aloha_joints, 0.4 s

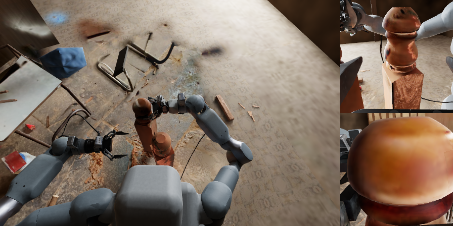R joints -5 55 -15 98 62 -25 -51, 429 117 708, -12 99 -1, 99 12 1, 85. L joints 18 21 30 -124 -94 -21 69, 262 145 681, 7 -100 -2, -100 -7 -1, 101. Camera 17 -46 1462, 47 0 -88, 0 -100 1
[0.322, 0.365, 0.524, -2.161, -1.632, -0.361, 1.198, 1.00, -0.095, 0.965, -0.265, 1.710, 1.090, -0.436, -0.898, 0.84]

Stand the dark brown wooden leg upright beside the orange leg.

[0.322, 0.365, 0.524, -2.161, -1.632, -0.361, 1.198, 1.00, -0.065, 0.955, -0.304, 1.705, 1.117, -0.427, -0.889, 1.00]
